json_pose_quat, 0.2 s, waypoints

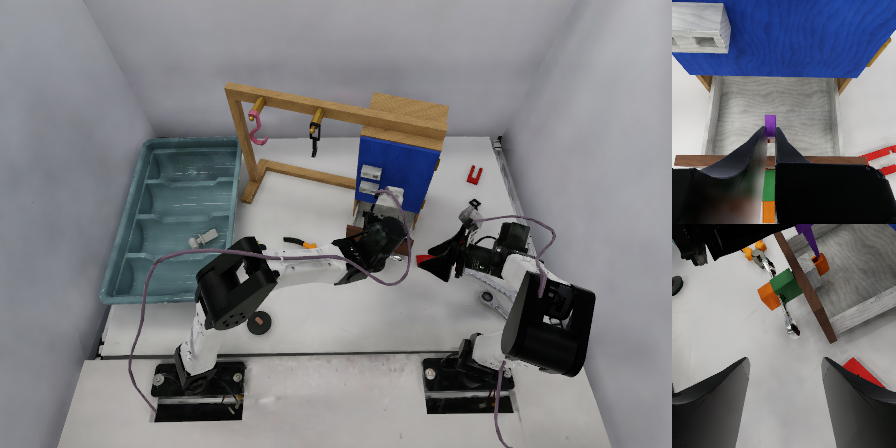R 256 -236 106, 46 86 -24, 76 -52 -39, 59. L 344 -126 135, 91 -26 -33, -27 -96 2, 8. Camera -167 10 942, 53 -2 -85, -2 -100 1
{"right": {"position": [0.256, -0.236, 0.106], "rotation": [0.420, -0.743, -0.256, -0.453], "gripper": 0.059}, "left": {"position": [0.344, -0.126, 0.135], "rotation": [0.084, 0.809, -0.104, 0.572], "gripper": 0.008}}

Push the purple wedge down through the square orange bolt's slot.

{"right": {"position": [0.257, -0.237, 0.106], "rotation": [0.419, -0.745, -0.258, -0.450], "gripper": 0.060}, "left": {"position": [0.340, -0.125, 0.130], "rotation": [0.087, 0.807, -0.110, 0.573], "gripper": 0.000}}
